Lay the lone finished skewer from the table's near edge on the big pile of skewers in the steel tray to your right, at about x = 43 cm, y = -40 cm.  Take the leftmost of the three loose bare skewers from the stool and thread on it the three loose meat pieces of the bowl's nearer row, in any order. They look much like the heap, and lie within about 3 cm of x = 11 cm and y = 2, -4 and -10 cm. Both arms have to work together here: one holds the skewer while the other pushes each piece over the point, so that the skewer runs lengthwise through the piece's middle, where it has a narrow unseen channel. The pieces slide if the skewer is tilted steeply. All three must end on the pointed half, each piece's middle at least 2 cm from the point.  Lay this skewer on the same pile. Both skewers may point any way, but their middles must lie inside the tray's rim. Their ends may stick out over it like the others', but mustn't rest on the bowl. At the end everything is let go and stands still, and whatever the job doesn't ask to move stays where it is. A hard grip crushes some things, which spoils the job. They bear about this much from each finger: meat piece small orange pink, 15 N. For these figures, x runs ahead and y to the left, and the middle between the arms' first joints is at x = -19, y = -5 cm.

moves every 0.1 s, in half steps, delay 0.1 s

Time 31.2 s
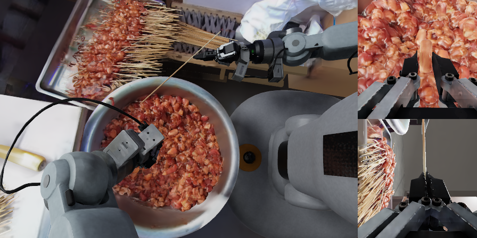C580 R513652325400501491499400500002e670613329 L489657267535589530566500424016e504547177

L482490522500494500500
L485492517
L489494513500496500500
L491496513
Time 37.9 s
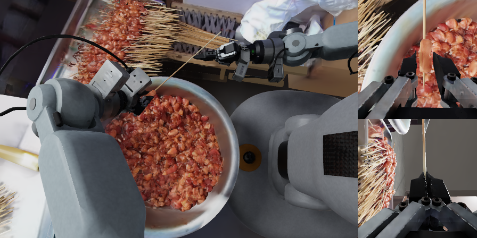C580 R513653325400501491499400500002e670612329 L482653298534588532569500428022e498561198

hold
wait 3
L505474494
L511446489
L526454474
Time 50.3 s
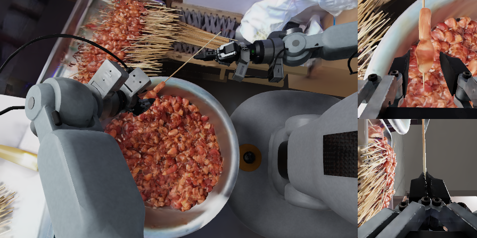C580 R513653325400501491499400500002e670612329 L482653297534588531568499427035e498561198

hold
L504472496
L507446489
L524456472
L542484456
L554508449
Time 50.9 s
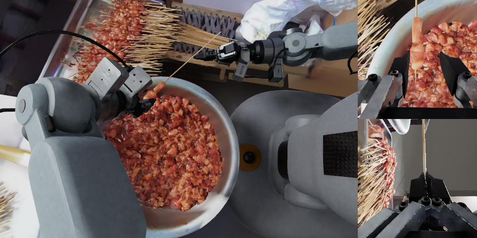C580 R513653325400501491499400500002e670612329 L485646294534588532569500428035e499557193

L556518451
L552534455
L549542460
L547548464
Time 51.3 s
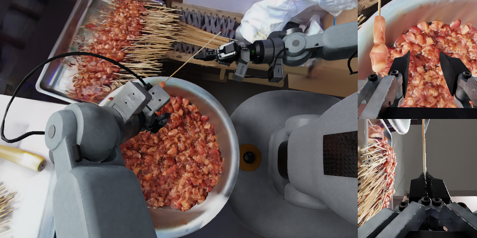C580 R513653325400501491499400500002e670612329 L494650286534588532569500427035e501556182

L545552464
L545552464
L543550464
L530532477
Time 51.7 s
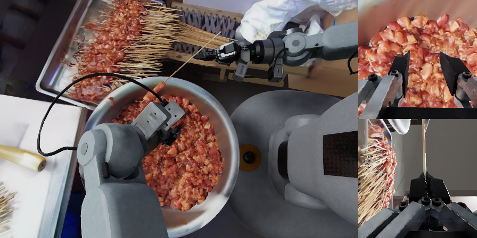C580 R513653325400501491499400500002e670612329 L502659279534589532569500427035e502559175

L524526480
L520528480
L524530478
L523524482
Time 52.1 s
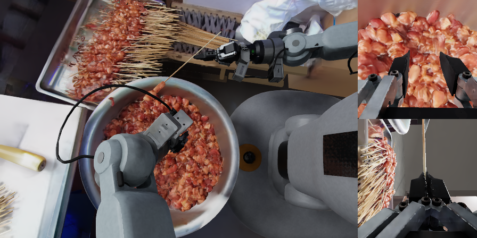C580 R513653325400501491499400500002e670612329 L507665276534588532569500427035e502561172

L517520485
L515518487
L513514489
L511514489
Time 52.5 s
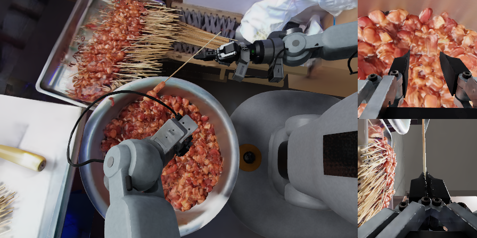C580 R513653325400501491499400500002e670612329 L509668274534588532568500427035e503562170

L511514489
L511514489
L509512489
L505508492
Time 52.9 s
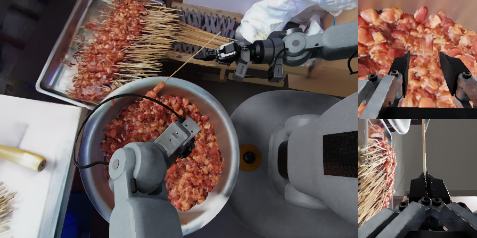C580 R513653325400501491499400500002e670612329 L511670272534588532568500427035e503563170

L504504496
L502502496
L502504496
L502502498
L502502498
hold
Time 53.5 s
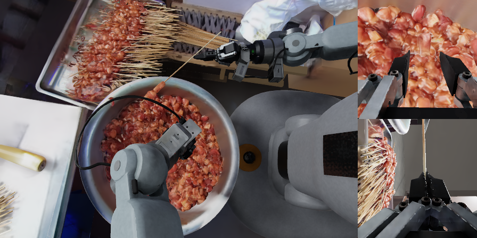C580 R513653325400501491499400500002e670612329 L512671272534588532568499427035e503564169

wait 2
L507514507
L515528515500502500500
L519532514
L511530511
L505528508
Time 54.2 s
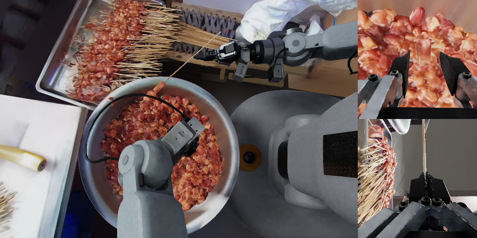C580 R513653325400501491499400500002e670612329 L514676274535588531568500426035e502566172

L504526506
L500514504500500500495
L498504502500500500495
L498500502500500502495
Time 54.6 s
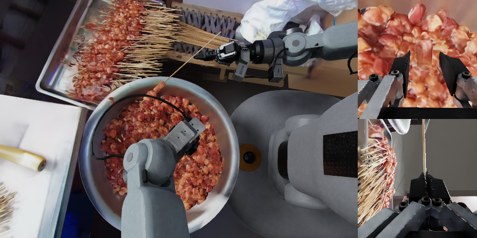C580 R513653325400501491499400500002e670612329 L515680275535588531568499427033e501569173

L498500502500500500495
L498500502500500500495
L498500502500500500495
L500500500500500500495
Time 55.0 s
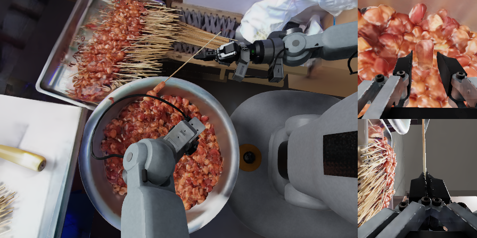C580 R513653325400501491499400500002e670613329 L515680275535588531568499427028e501569173

L500500500500500500495
L500500500500500500495
L500500500500500500495
L500500500500500500495
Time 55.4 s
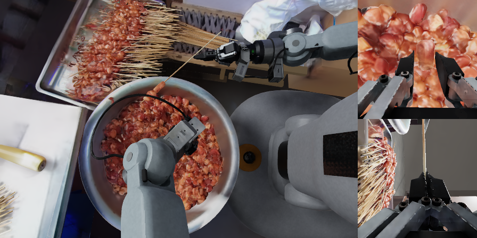C580 R513653325400501491499400500002e670613329 L515680275535588531568499427024e501569173

L500500500500500500495
L494472501500500500508
L486444501
L460440505
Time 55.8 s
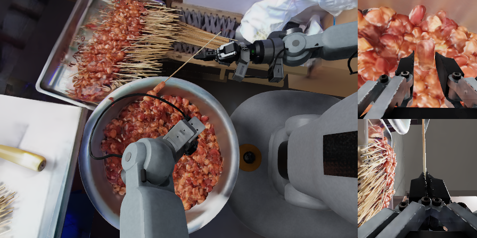C580 R513653325400501491499400500002e670613329 L515677275535588531568499426024e502567173

L442456505
L456478504
L456478506
L450474504
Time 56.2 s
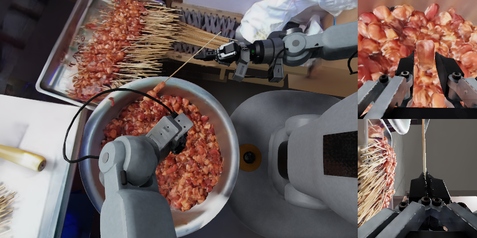C580 R513653325400501491499400500002e670613329 L506669275535588531568499426024e502563174

L430468508
L428468508
L430468508
L430468506
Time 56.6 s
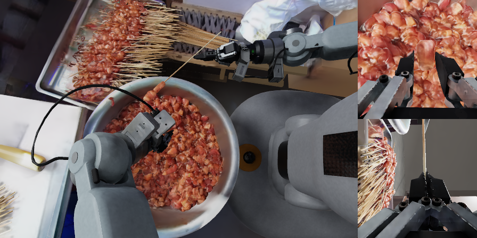C580 R513653325400501491499400500002e670613329 L495664276535588531567499426024e501562177

L430470506
L430470508
L435472514500496502500
L443476517
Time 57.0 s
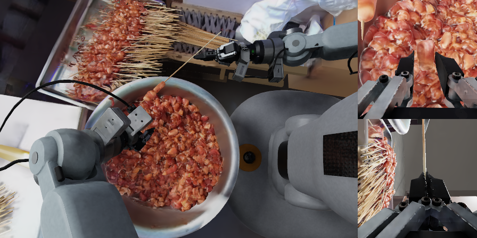C580 R513653325400501491499400500002e670613329 L482658277535589531568499426024e500561182

L457480516
L469486519
L478492520
L484492519
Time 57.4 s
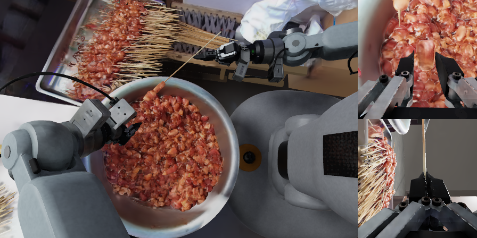C580 R513653325400501491499400500002e670613329 L474655281534589531569499427024e499561188

L487494515
L489494513
L491496513
L491494513
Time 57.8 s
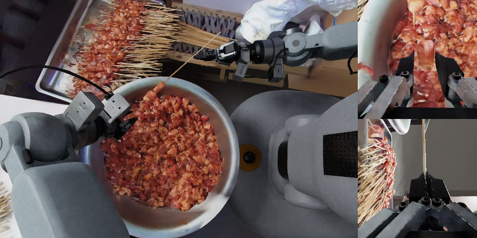C580 R513653325400501491499400500002e670613329 L471654283534589531569499427024e498562192

L491494513
L493496509
L498498504
hold
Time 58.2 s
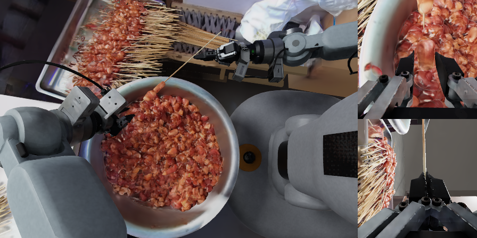C580 R513653325400501491499400500002e670613329 L469654285534589531569500427024e498563194

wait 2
L504498504
L504500506
L509500509
L513500511
L513500513
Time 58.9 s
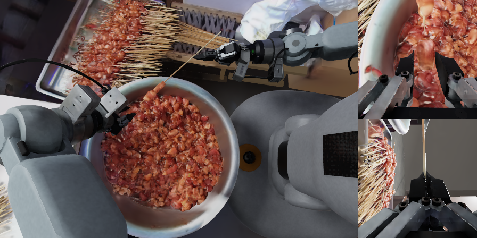C580 R513653325400501491499400500002e670613329 L470654286534589531569499427024e498563195

L511498513
L511498513
L511496513
L511496513
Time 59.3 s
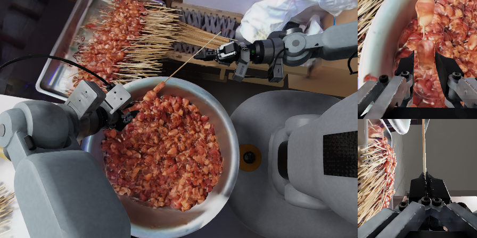C580 R513653325400501491499400500002e670613329 L472654288534589531569499427024e498563195

L511498513
L511498511
L511498511
L511498513
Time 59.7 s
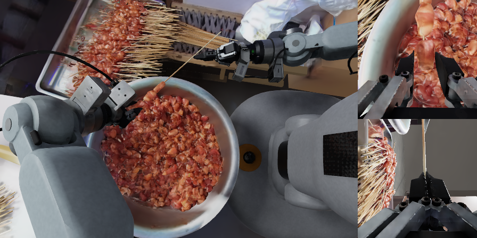C580 R513653325400501491499400500002e670613329 L475654290534589531569499427024e498562196

L509498511
L509496511
L511496511
L513498513
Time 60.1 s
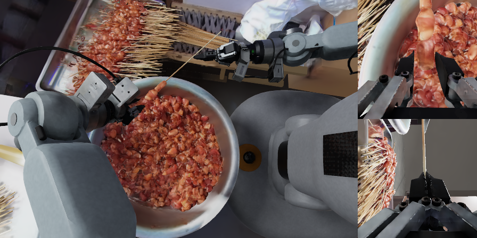C580 R513653325400501491499400500001e670613329 L476654292534589531569499427024e498562196

L513498513
L513498513
L511498513
L511498513
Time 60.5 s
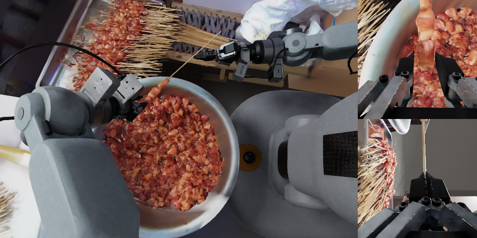C580 R513653326400501491499400500001e670613329 L479654294534589531569499427024e498562197

L513498513
L513498513
L513498513
L513496513
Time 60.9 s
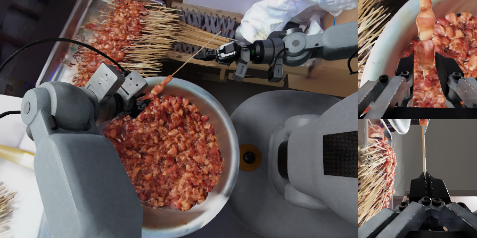C580 R513653325400501491499400500001e670613329 L481654296534589531569499427024e498562198

L511496511
L505498508
Le500508498
Le500508496
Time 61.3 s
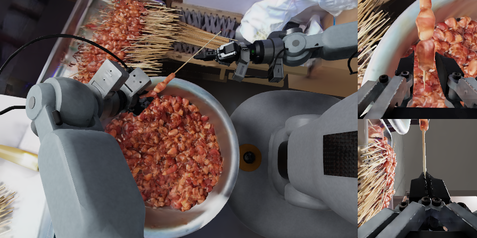C580 R513653325400501491499400500001e670613329 L482654298534589531568499427024e498561198

hold
L496500496
L496500496
hold
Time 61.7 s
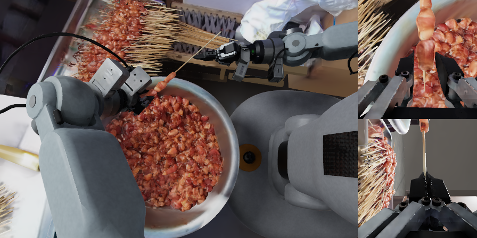C580 R513653325400501491499400500002e670613329 L483653298534589531568499427024e498562198

hold
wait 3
L500500500500500500514
L500500500500500500511
L500500500500500500507
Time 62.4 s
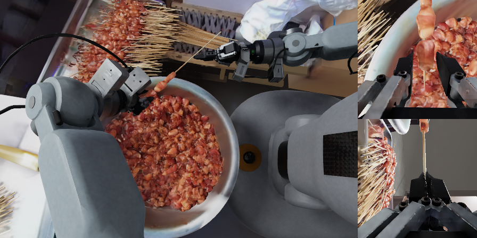C580 R513653325400501491499400500002e670613329 L482653298534589531569499427030e498562198

hold
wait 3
L504474498
L505450494
L522456480
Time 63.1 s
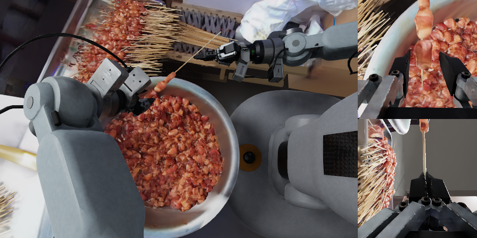C580 R513653325400501491499400500002e670613329 L482651297534589531569499428034e498561196

L541478464
R477500518490508495499 L553492457
R457500536481516490499 L553494457
R447490543479520490499 L553494457
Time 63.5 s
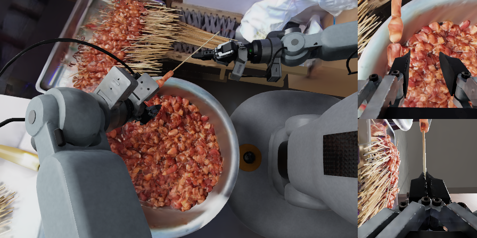C580 R510654328400504495495400506002e669615329 L489646290533589532569500428034e500556187

R446490545479520490499 L550494456
R446490545479518492499 L550490456
R446490545479518490499 L550490456
R446496545479518488499 L551488458
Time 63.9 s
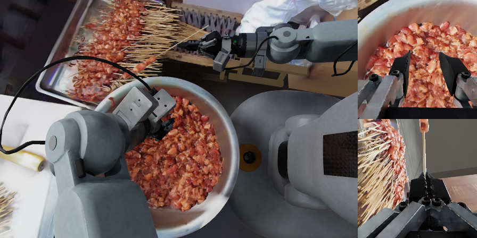C580 R500654337401514507488403523002e662624327 L498644281534589532569500428034e503554176

R445494541477516490499 L551490458
R445502541475514490499e442550523 L532494475
R445506541475512488499e434548530 L515498493
R445516541475508486499 L504500500
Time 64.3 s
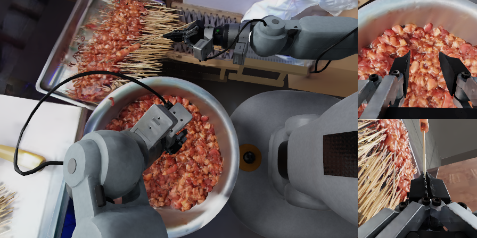C580 R489655345404526514482411542002e652635330 L504642274534589531569499427034e506552168

R445518541473506486499
R445524541471506486499
R445526541471506486499
R447530539471504484499
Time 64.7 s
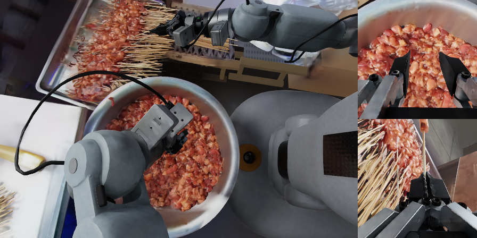C580 R478660351408539510475425561002e637643335 L505642274534589531569499427034e506551168

R449532538469502485499
R449534540469502485499
R449536542471502484499
R468520529483502491499
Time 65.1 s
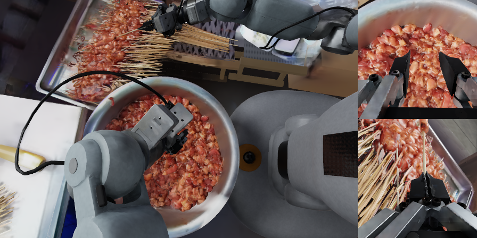C580 R467667357413550500467444576001e621648341 L505642274534589531569499427034e506551168

R476524524487502493499
R475534516483500491499
R476534520483502491499
R487522513492502495499
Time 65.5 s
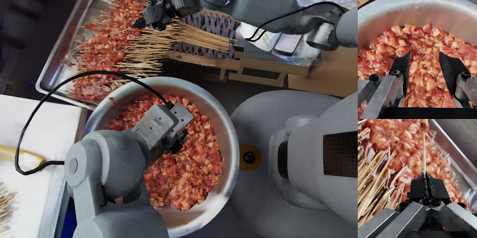C580 R462671361416554494465455582001e612649344 L505642274534589531569499427034e506551168

R497522506
R498524502
R500526502498500498499
R500524500
